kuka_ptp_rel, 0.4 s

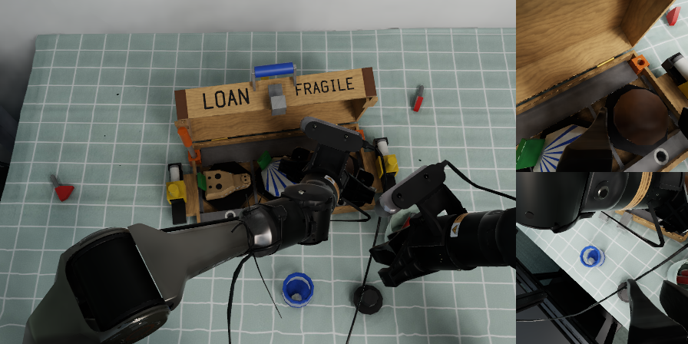R joints 22 59 -41 25 58 -31, 176 -149 165, 19 45 -87, 62 -74 -25, 23. L joints -60 120 -79 52 28 -81, 333 -100 61, 60 -27 -75, -40 -92 1, 75. Camera 3 0 849, 38 3 -93, 0 -100 -3

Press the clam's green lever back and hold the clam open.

R: GRIP(21.8)
L: PTP_REL {A1 1.21, A2 -12.31, A3 13.60, A4 -14.74, A5 -6.94, A6 25.69}
L: GRIP(69.6)
